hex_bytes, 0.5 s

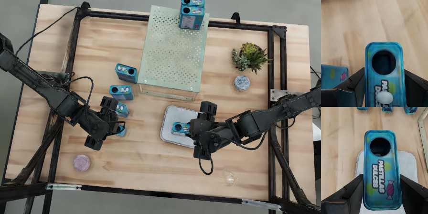R 111 862 102, -62 77 13, 17 -3 98, 36. L -164 919 113, 47 87 -14, -32 2 -95, 35. Camera 1010, 1 98 21, 100 -1 0

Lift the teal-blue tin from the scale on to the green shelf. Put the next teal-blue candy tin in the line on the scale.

8E389B713800800800B4A8D77BC87B82F7F77ABB1F
